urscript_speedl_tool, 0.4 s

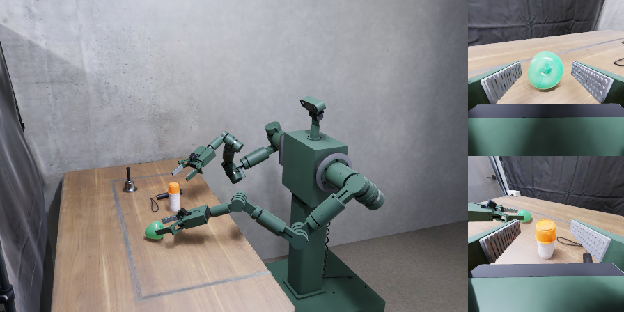R -254 750 1766, -60 36 -72, -77 0 64, 84. L -306 856 1491, -94 34 9, 10 0 100, 83. Base. Camera 906, 0 34 94, 100 0 0

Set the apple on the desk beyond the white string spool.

speedl(in_tool([0.000, 0.000, 0.000, 0.00, 0.00, 0.00]), a=5) # right
rq_move(0) # right
speedl(in_tool([-0.018, -0.001, 0.047, 0.00, 0.00, 0.00]), a=5) # left
rq_move(0) # left
set_base([0.000, 0.000, 0.000])
